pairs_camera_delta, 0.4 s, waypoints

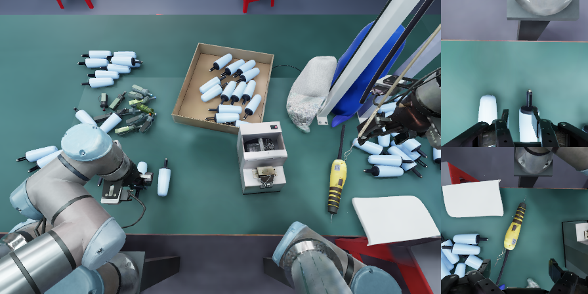R 395 -14 553, 0 43 90, -100 -1 0, 87. L -261 121 697, 0 43 90, -100 -1 0, 37. Camera 757, -1 -43 -90

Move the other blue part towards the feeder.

R: position x=+0 y=+0 z=+0 grip=-1 | L: position x=+64 y=-49 z=+20 rotation rx=+0.0 ry=-0.1 rz=-0.3 grip=+20
